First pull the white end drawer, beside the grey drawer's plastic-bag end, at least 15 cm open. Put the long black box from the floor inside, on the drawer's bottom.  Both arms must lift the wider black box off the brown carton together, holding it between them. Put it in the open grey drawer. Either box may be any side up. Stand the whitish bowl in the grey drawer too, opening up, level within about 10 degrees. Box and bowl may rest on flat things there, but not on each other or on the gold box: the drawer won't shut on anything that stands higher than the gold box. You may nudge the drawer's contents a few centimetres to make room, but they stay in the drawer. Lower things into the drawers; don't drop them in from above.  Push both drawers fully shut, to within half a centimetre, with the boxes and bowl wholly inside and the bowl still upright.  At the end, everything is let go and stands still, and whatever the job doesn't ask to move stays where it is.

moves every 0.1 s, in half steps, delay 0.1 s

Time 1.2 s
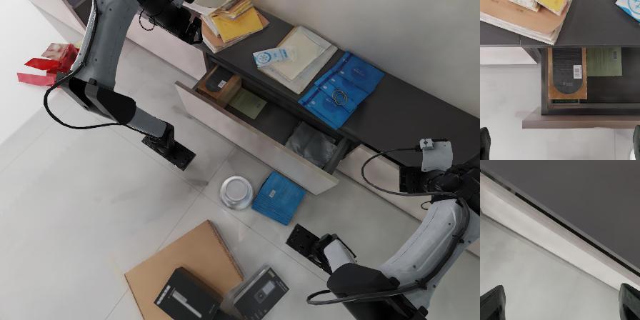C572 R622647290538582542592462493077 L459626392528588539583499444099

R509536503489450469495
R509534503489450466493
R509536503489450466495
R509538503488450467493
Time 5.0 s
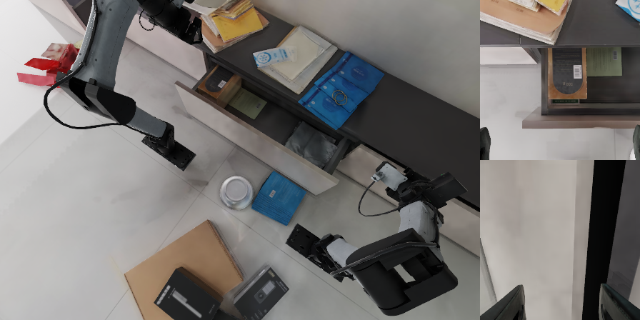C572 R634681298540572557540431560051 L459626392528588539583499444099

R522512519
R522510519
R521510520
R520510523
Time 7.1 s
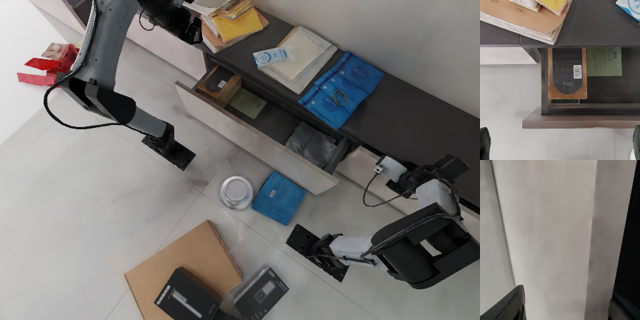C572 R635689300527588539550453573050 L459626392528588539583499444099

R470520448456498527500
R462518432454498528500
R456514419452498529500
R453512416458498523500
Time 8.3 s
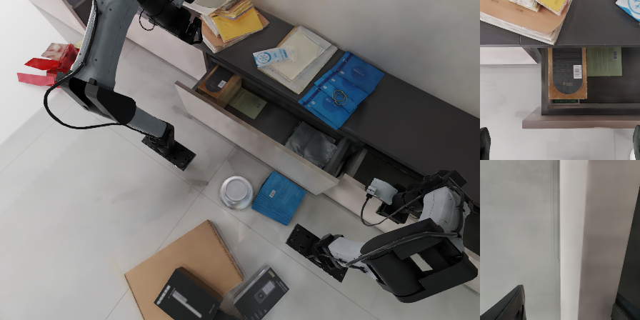C572 R616688273501600502556498583050 L459626392528588539583499444099

R466508441489498505500
R470508448491498504500
R476510456492498503500
R487506473493500504506
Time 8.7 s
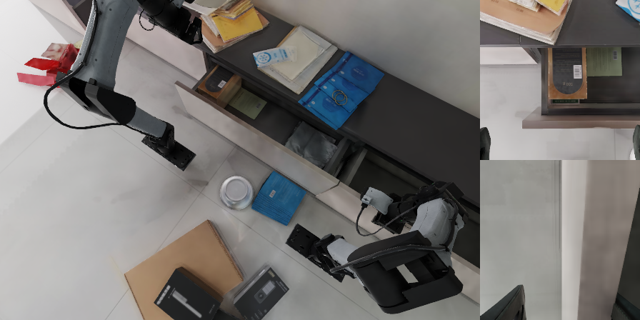C572 R611688265500600501556499583050 L459626392528588539583499444099

R497502488493500504506
R503500498492500503500
R508500504494502502500
R513498508
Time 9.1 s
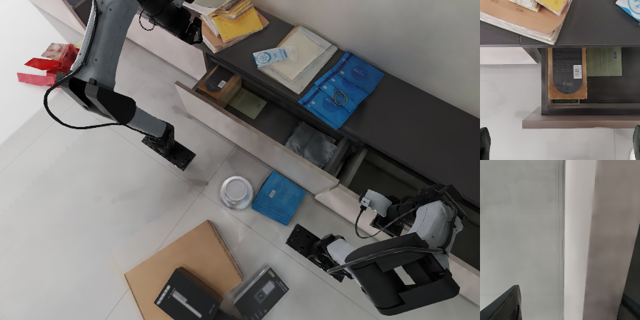C572 R610688263499600499556501583056 L459626392528588539583499444099

R515494512
R516492513
R511494509502502499500
R506498506504502499500
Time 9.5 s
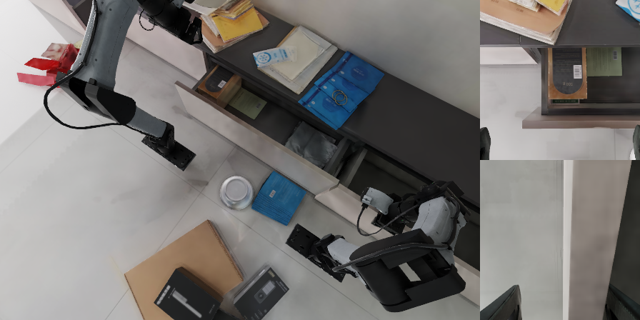C572 R611688265499600498556502583056 L459626392528588539583499444099

R505498504
R504498502
hold
R502498503
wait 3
R497458502500502500500
R491418501497506499500
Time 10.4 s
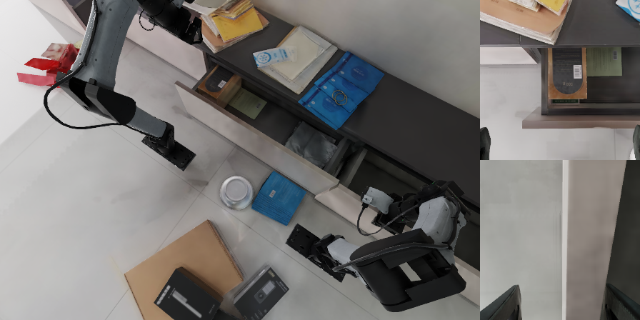C572 R611687265498600498556503583056 L459626392528588539583499444099

R471424507496510493506
R452452511494516487506
R428480505486518490500
R423492503486522490506
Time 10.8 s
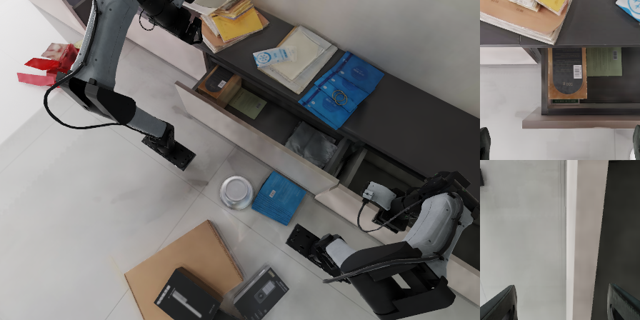C572 R606677266498600497557503582061 L459626392528588539583499444099

R420500506484524491506
R422500506486524490500
R423502508488526489505
R423504508488526489505
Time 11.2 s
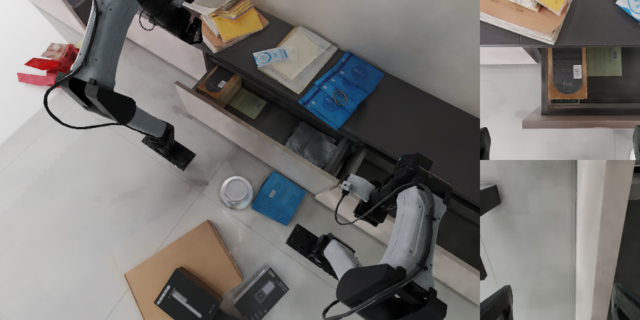C572 R590674271503600492560505580068 L459626392528588539583499444099

R425510507486526490507
R424516505485526488505
R423518501485526488509
R422518495486526490507
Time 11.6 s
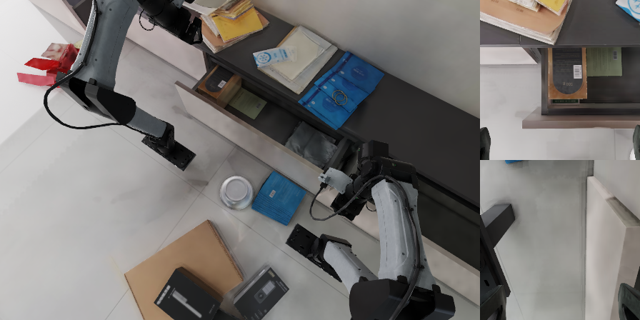C572 R576674274506599488563506578078 L459626392528588539583499444099

R424516491486526490500
R426518482486524490505
R424522476486522490505
R423524467489522488509
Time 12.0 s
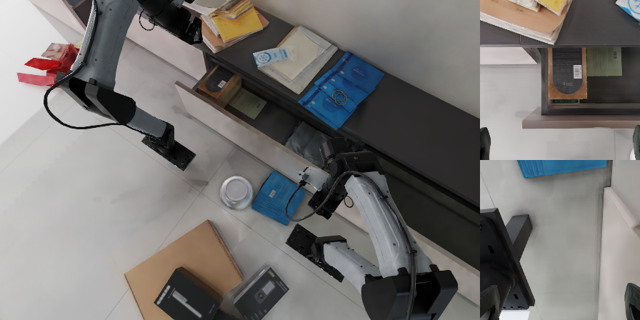C572 R564675274510598483566507575085 L459626392528588539583499444099

R425528459488522486507
R430530456490522485500
R433532451492522484505
R436534444493520486505
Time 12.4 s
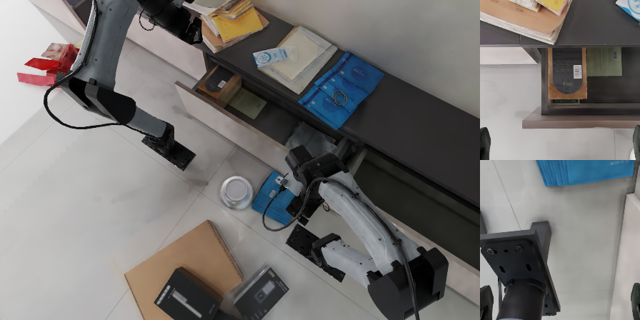C572 R551678270514597479568506573093 L459626392528588539583499444099

R441534443494520484500
R448534436494520484500
R455536429496520483500
R460536426497520485500
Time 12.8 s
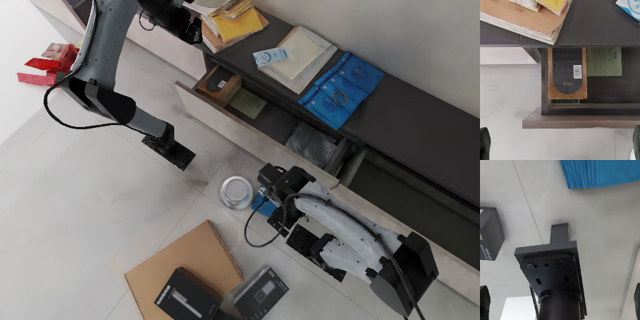C572 R538682261520595477570503572098 L459626392528588539583499444099

R467536421500518486500
R471538421500518486500
R476538417500518486500
R483540420501518487500
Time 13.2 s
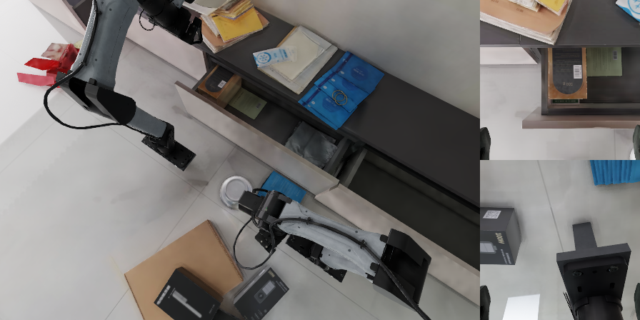C572 R531687250522595478571500571098 L459626392528588539583499444099

R487538420502518489500
R493540421503518491500
R495542421503518491500
R502544424503516493500
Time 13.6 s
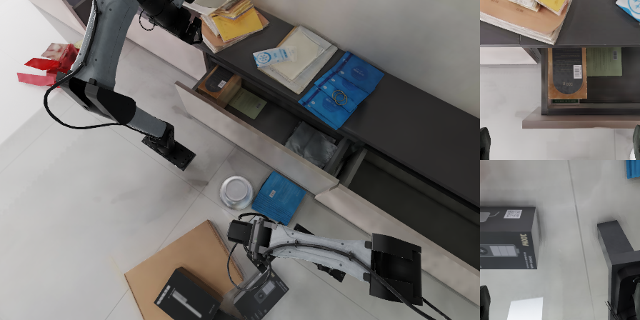C572 R525693236521596479572499569098 L459626392528588539583499444099

R506544426501516494500
R510546428499516496500
R510548428499514496500
R514550431498512497500
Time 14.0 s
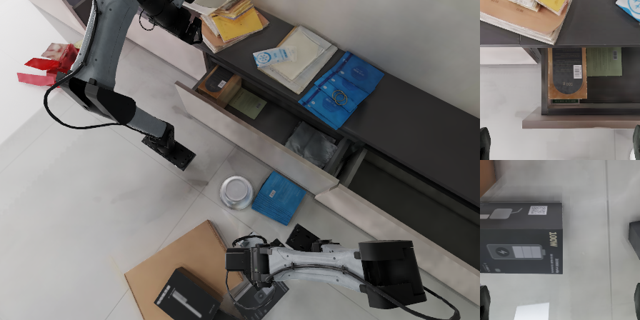C572 R522699224516596479574502567098 L459626392528588539583499444099

R519552435498510497500
R523538458498510494500
R527538468499510491500
R520538469498508497500
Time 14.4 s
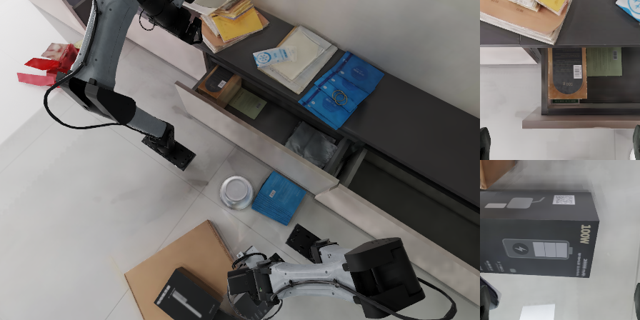C572 R521705214512596476575507566098 L459626392528588539583499444099

R523540470498506497500
R525536476498504494500
R522532483500504493500
R523530487500504493500
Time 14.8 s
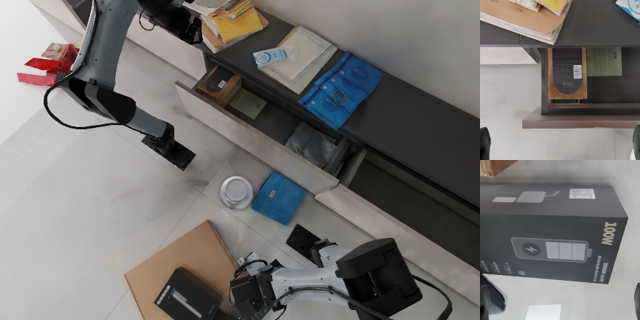C572 R521710208508596473575512565098 L459626392528588539583499444099

R522526490501504494500
R523524494503502493500
R523514506506498494500
R524506518510494493500
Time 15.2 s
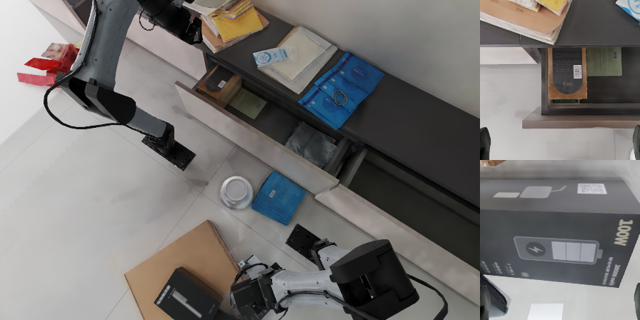C572 R521712206507596471575513564098 L459626392528588539583499444099

R521506517510494493500
R513504513508494497500
R506504508506496501500
R506504508506496501500
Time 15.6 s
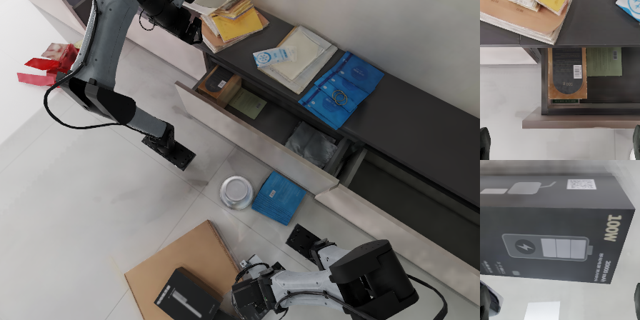C572 R523712207510596472575510565098 L459626392528588539583499444099

R506504508506496501500
R506504508506496501500
R504504507506496501500
R503504508506496501500
R504504507
R504504507
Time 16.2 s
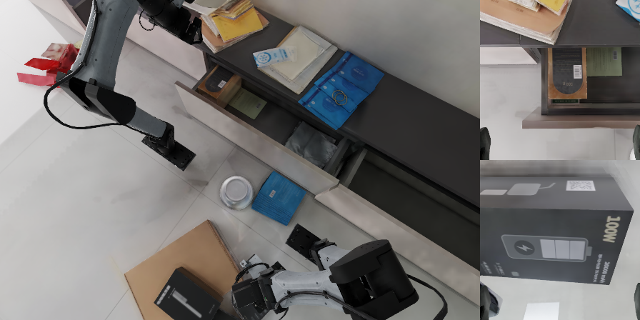C572 R523712207510596473575510565098 L459626392528588539583499444099

R504504507
R504504507
R504504507
R507506507508482497500
R509508511511466495500
R506508506511454495490
R498508501508450497490
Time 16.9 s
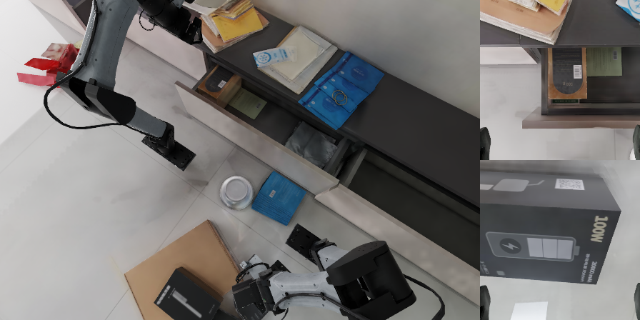C572 R525712208516596477569506572095 L459626392528588539583499444099

R498508501505448497488
R501508502506448494493
R502508503506446494490
R499508503503446493493
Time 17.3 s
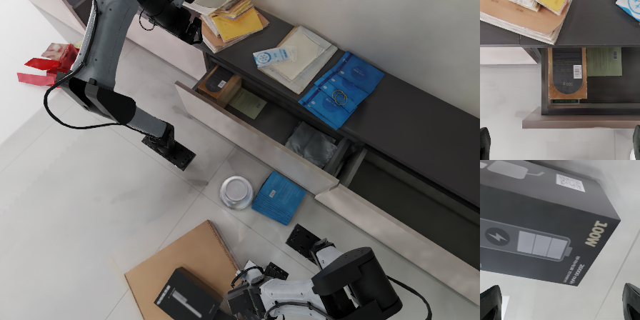C572 R526713208525596485549501587080 L459626392528588539583499444099

R499510503503444493490
R501510502504442492493
R502510503504440492490
R501510504503442491493
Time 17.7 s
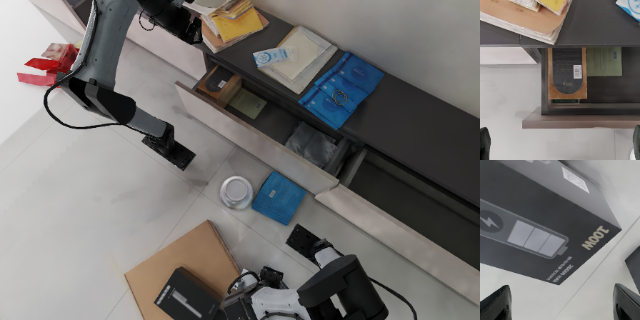C572 R527714208533594495524497597067 L459626392528588539583499444099

R501510504503442491495
R501510504503440491500
R501510504503442491500
R499510506504444488500
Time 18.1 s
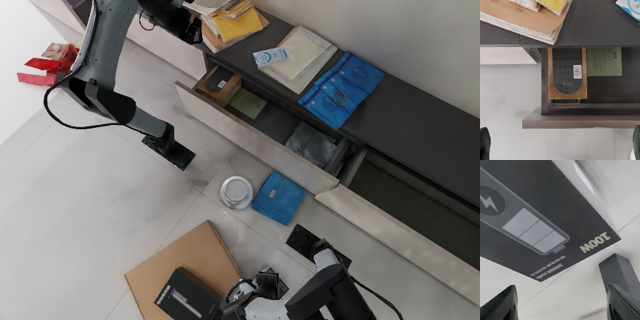C572 R528715209539592506495495600061 L459626392528588539583499444099

R499510506504446488500
R499510506504446488500
R502510506504446488500
R502510506504446488500
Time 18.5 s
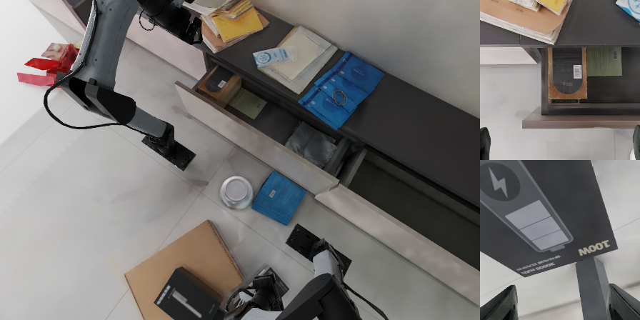C572 R529715209542589518469495595061 L459626392528588539583499444099

R502510506504446488500
R499510506504446488500
R497516502504448488500
R493522500502450489500
